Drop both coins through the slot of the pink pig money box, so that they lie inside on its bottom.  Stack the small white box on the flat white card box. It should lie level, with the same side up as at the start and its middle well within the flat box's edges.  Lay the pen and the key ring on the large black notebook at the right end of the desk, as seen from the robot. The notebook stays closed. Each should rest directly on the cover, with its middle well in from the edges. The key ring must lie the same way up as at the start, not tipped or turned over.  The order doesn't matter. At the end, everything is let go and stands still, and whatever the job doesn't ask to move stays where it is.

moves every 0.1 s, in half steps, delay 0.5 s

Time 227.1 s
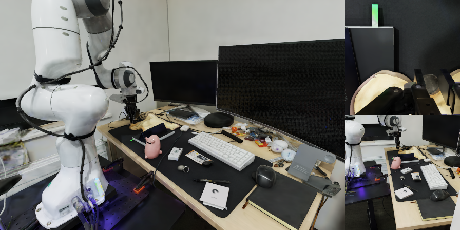C520 R436600495499600499428500569022e426457408

R524390406508494510490e436464350
R528396392510494506490e407472348
R537412379509494501490e377486358
R542432368506494494490e348502374
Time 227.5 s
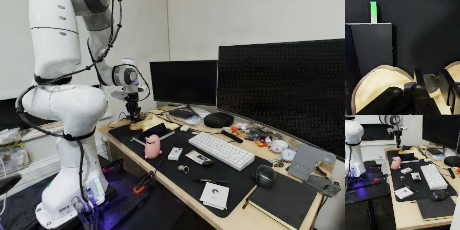C520 R437595496494600502429494570022e426456403

R547456359502494489490e324520400
R552478355500496486490e306538429
R560500351495500482490e297558461
R568518349491502480490e297574494
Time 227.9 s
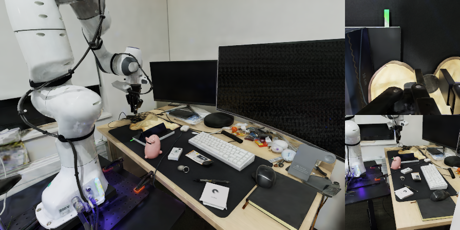C520 R441580488485599508428484568022e420451388

R573532348488506478490e305590523
R574542350486508477490e319600546
R574544355485510479490e340606562
R568542363484510480490e362608571
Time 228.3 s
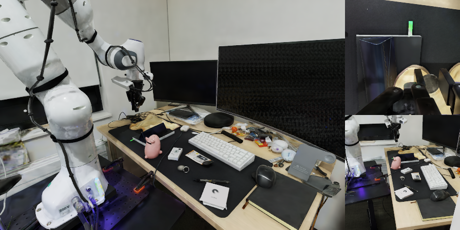C520 R447574473485598511426482565022e402452377

R561536378485510483490e387602570
R551526397488508485490e411590562
R537516424490506489490e434570544
R522506450494504491490e453552525
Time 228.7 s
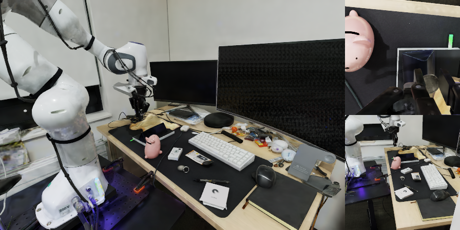C520 R456579455491599508427488567022e380461380

R512500470494502494490
R506498480496500495490
R505498484
R505498484
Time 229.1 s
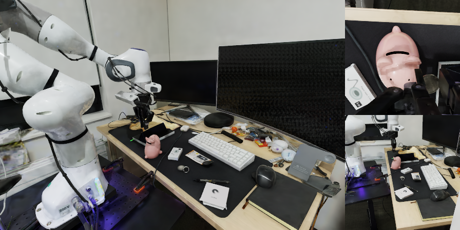C520 R464585440496600502430496571022e367471389

R504498483
R505498484
R503498488
R503500492
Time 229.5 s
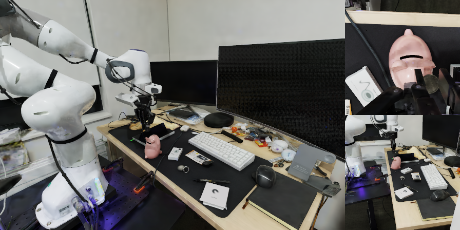C520 R465586437498600501430498572022e364475392

R501500498
hold
hold
hold
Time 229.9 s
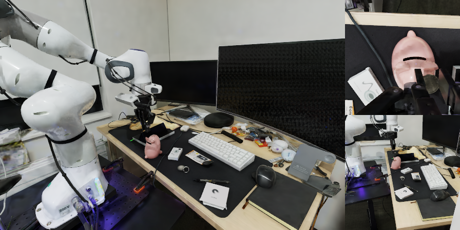C520 R466586435499600500430499572022e363476392

hold
R496522500e513490506
R490566486e530476517
R482604469e548462526
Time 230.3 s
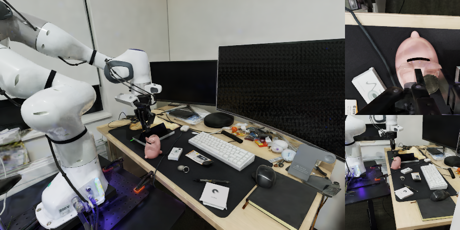C520 R466586434500600500430501572022e361477393

R484606459e553456524
R490574467e550458515
R495538485
R502514501
R503506507
R506504506
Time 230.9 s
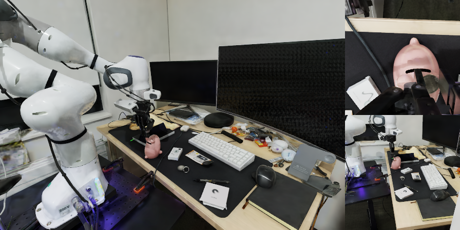C520 R464594432500600500430500572022e362477394

R506504506
R502504504
R500504504
hold
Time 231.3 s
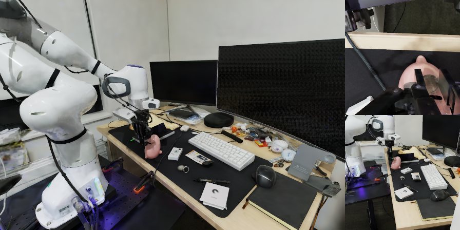C520 R462601429498600499430500572022e366474396

hold
hold
hold
hold
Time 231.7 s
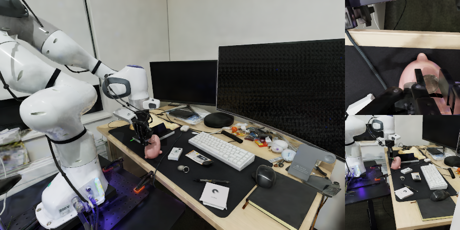C520 R463601429500600500430500572022e367473396

hold
hold
R502498501
R503500502
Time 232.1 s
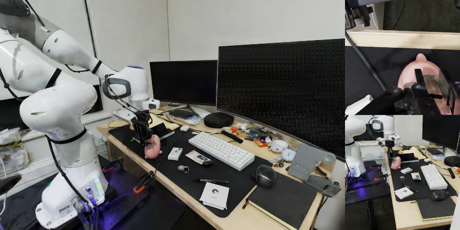C520 R463601429499600500430500572022e369472396

R505500503
R507500504e493510515
R508500505e494512517
R510500504
R512498503
R511498502
R509498501
R506498499
R506500499
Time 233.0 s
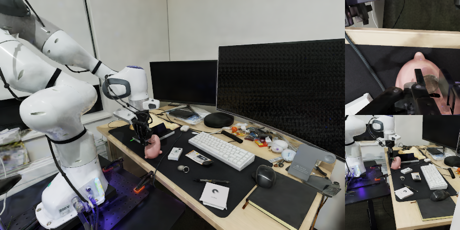C520 R463602430500600500430500571022e369472397

R504500498
R504500498
hold
hold
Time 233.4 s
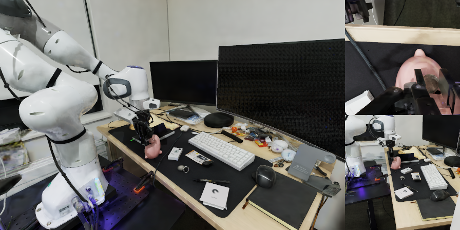C520 R464601431500600500430500571022e369472398

hold
R496498500
hold
hold
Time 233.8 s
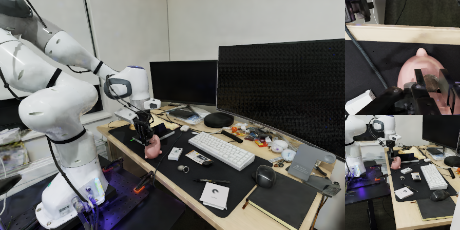C520 R464602431500600500430500571022e369472399

hold
hold
hold
hold
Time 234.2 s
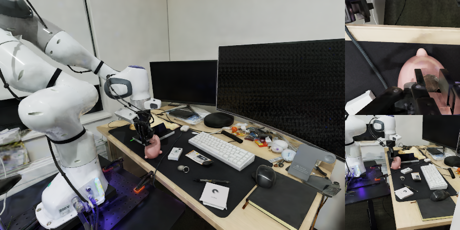C520 R464601431500600500430500572022e369473399

R501500503
R502500504
R504500505
R506500506
R507500507
R509502508e503506518
R509502508e502508520
R508502505
R507502504
R505500503
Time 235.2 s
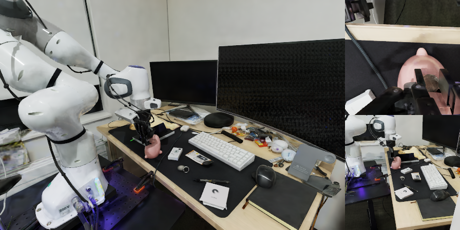C520 R464601431500600500430500571022e368473399

R505500503
R504500500
R504502500
hold
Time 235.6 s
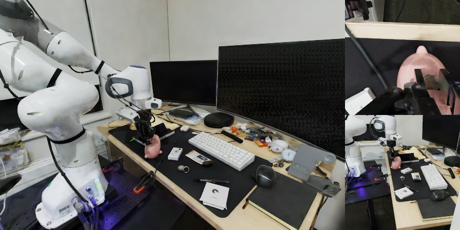C520 R465601432499600500430500572022e368474401

hold
hold
hold
hold
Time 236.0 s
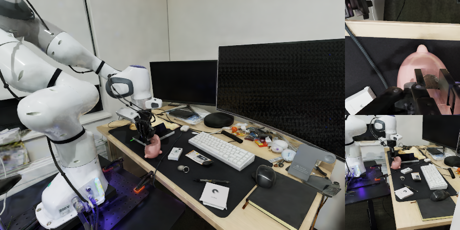C520 R465601432500600500430500572022e368474401

hold
R500500500500500500514
R500500500500500500514
R497500498500496500513
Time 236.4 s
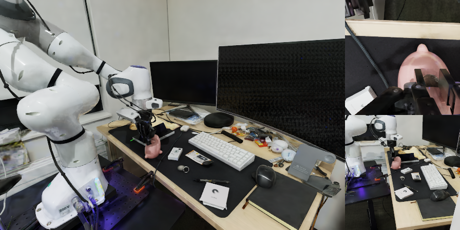C520 R466601432500600500430500572022e368474402

R494502494500490500500
R487504487500492500500
R481506478e476512478
R474508474e471516472
R473508468
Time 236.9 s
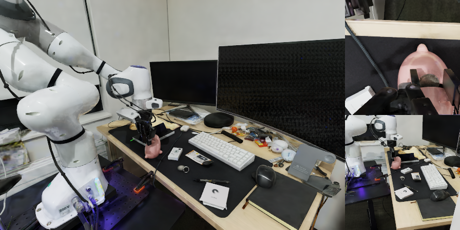C520 R466601432500600500430500571034e368474402

R479504473
R485502479
R491498487499498497473
R497498493498500499473
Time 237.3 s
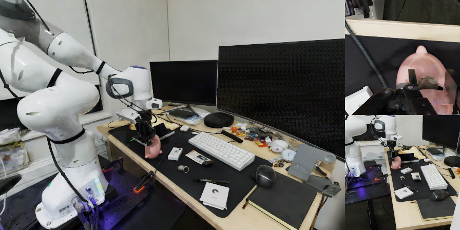C520 R465602432499600500428499569036e368475402

R499498497498500499477e487512501
R502500501500500500487e491512506
R507498504
R512498508
